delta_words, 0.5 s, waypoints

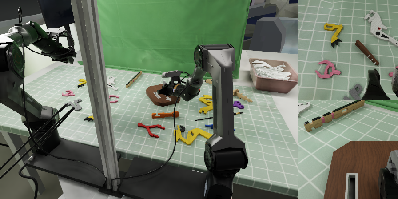R 79 475 859, -40 38 83, 91 2 42, 9. L -356 302 805, 15 67 73, 98 0 -20, 22. Camera 531, 0 54 84, 100 0 0

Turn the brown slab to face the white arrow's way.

R left 10 up 1 away 2 tipaway 1 ccw 14 tipright 1 close 9 L right 0 tipaway 0 open 1
